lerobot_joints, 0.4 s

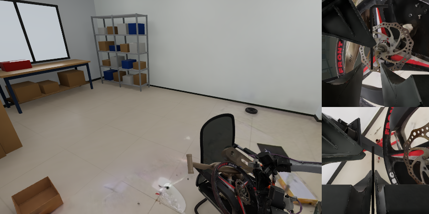R joints 32 96 76 -22 -59 0, 258 21 244, -12 93 -35, 81 -11 -58, 4. L joints -52 59 50 -21 0 69, 234 60 257, 53 -68 -50, -57 16 -81, 26. Camera -65 853 1127, 81 -40 -43, -44 -90 0
{"right_j1.pos": 32.0, "right_j2.pos": 95.7, "right_j3.pos": 75.9, "right_j4.pos": -22.4, "right_j5.pos": -58.5, "right_j6.pos": 0.2, "right_grip.pos": 4, "left_j1.pos": -52.3, "left_j2.pos": 59.2, "left_j3.pos": 49.9, "left_j4.pos": -20.8, "left_j5.pos": -0.1, "left_j6.pos": 69.1, "left_grip.pos": 30}

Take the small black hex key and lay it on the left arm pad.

{"right_j1.pos": 30.8, "right_j2.pos": 95.5, "right_j3.pos": 74.9, "right_j4.pos": -21.2, "right_j5.pos": -61.2, "right_j6.pos": 0.3, "right_grip.pos": 0, "left_j1.pos": -52.3, "left_j2.pos": 59.9, "left_j3.pos": 49.6, "left_j4.pos": -20.2, "left_j5.pos": 1.5, "left_j6.pos": 70.5, "left_grip.pos": 30}
